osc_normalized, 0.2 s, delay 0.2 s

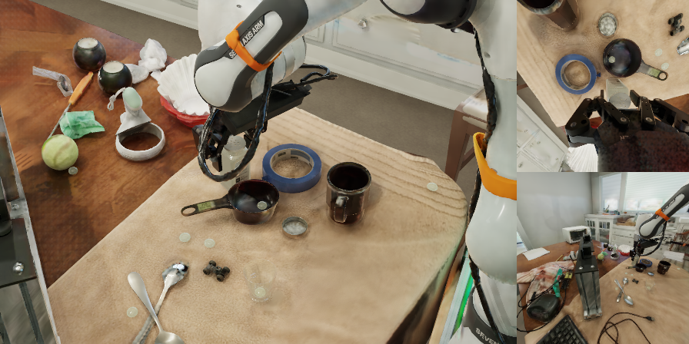R 511 -203 65, -2 0 -100, 53 85 -1, 64. Camera 38 814 1084, 28 -67 -68, -92 -38 0

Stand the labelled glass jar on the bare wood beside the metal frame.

[-0.001, 0.001, 0.003, 0.000, 0.000, 0.000, -0.43]
